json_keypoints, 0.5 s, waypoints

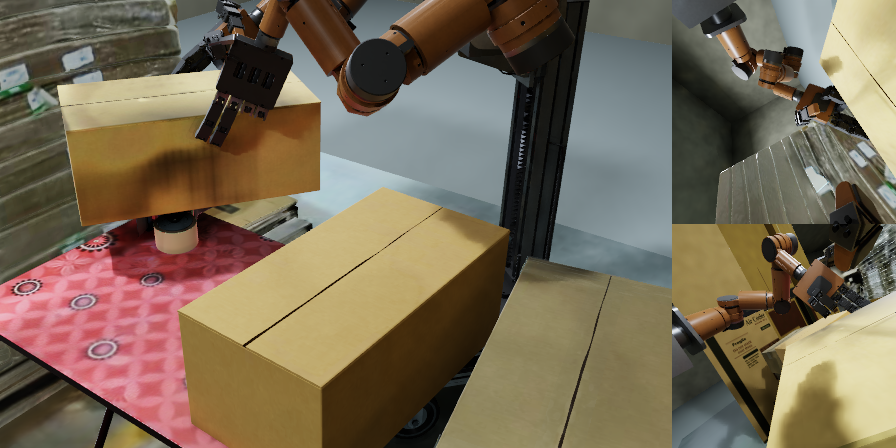R 642 -56 378, -12 99 -2, -33 -2 94, 150, tips -93 -45 167, -192 -207 93, -166 -230 93, -37 -90 43, -18 -109 36. L 678 161 424, 12 -99 7, -22 -9 -97, 151, tips -97 45 167, -192 209 92, -167 233 91, -37 91 42, -18 109 35. Base. Camera 814 1813 946, -20 -85 -49, -97 23 0
{"right": {"points": [657.0, -174.7, 380.1, 670.1, -53.7, 297.6, 614.4, -57.6, 458.2], "thumb": [-92.8, -45.1, 167.3], "index": [-191.6, -207.4, 93.0], "middle": [-165.6, -230.2, 92.9], "ring": [-37.2, -90.3, 42.5], "little": [-18.4, -108.8, 35.9]}, "left": {"points": [664.5, 280.4, 416.4, 659.7, 153.6, 341.4, 697.0, 169.2, 507.6], "thumb": [-96.5, 45.3, 167.4], "index": [-191.9, 209.3, 91.9], "middle": [-166.5, 232.6, 91.0], "ring": [-37.0, 90.5, 42.3], "little": [-18.3, 108.9, 35.2]}, "base": [0.0, 0.0, 0.000]}

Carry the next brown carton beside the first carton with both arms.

{"right": {"thumb": [-93.0, -45.0, 167.3], "index": [-191.8, -207.5, 92.8], "middle": [-165.4, -230.2, 93.5], "ring": [-37.6, -90.6, 42.0], "little": [-18.7, -109.1, 35.5]}, "left": {"points": [664.4, 280.3, 416.4, 659.7, 153.6, 341.4, 697.0, 169.3, 507.5], "thumb": [-96.1, 45.8, 167.1], "index": [-191.9, 209.5, 92.2], "middle": [-166.5, 232.8, 91.3], "ring": [-37.4, 90.8, 41.8], "little": [-18.3, 109.0, 35.2]}, "base": [-3.5, 24.9, 0.042]}
